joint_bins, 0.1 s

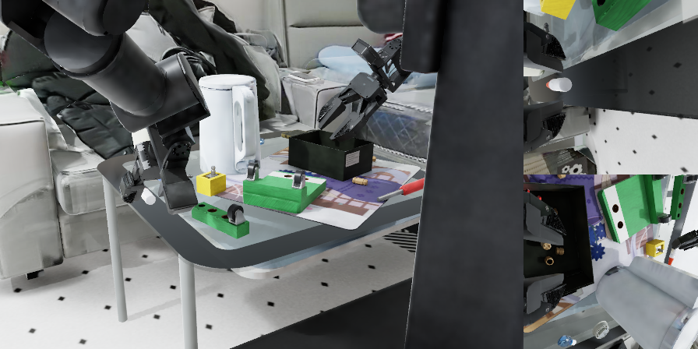R joints -10 -61 43 -99 -4 -3 34, 374 -184 92, 26 66 -71, 95 -5 31, 43. L joints 8 54 -37 -107 -119 -12 -34, 368 279 22, 67 -3 -74, 6 100 1, 41. Camera -527 573 387, 80 -50 -33, -53 -85 0

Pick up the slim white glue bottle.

128 128 128 128 128 128 128 136 127 126 127 130 127 128 129 132
